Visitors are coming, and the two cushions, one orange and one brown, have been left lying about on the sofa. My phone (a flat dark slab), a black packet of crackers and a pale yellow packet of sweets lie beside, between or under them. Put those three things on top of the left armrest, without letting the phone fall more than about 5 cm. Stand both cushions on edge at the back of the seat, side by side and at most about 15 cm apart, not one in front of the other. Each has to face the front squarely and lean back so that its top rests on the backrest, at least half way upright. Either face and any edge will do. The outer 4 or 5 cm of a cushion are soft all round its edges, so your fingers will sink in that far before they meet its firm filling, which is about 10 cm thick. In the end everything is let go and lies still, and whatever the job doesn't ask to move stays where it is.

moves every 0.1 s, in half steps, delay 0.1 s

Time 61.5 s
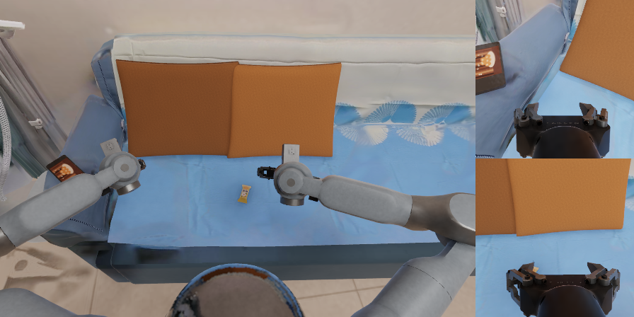C553 R538699387499576565600502498101e620631301 L407705387472578555588498548079e370626282

R628454455518484500500 L645532486500538500500
R628460455518484500500e570556296 L643532486502538502500
R632472453514486501500e542558293 L641534486502538502500
R636478454514488503500 L643540484500538500500
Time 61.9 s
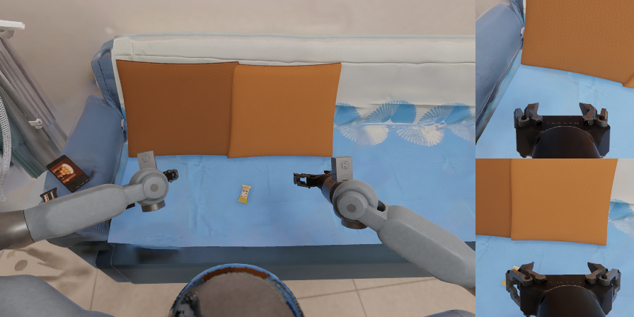C553 R563690379489566574599501514101e637638263 L436710386487577563597498523079e376625292

R638484456512490501500 L639540486502536500500
R644490455510492501500 L639542486502534502500
R646490457508496501500 L637548484500532502500
R650494457506500501500 L635552487500530502500e568530576
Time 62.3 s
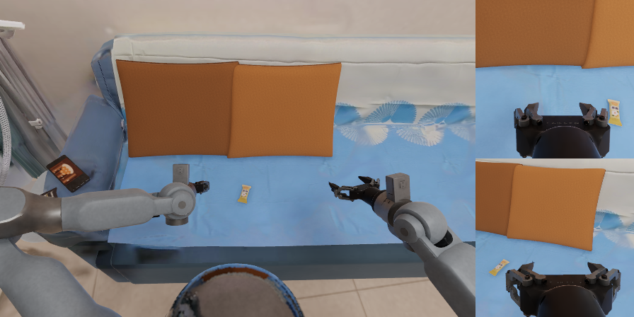C553 R592686368479559578597500525101e636643226 L469719384505575566600499494079e388627308

R619494468e475458432 L628558489500526500500e574540573
R594498477e484442459 L628564489500522500500
R549508485 L618578490500516500500
R522506496 L610590491500512500500
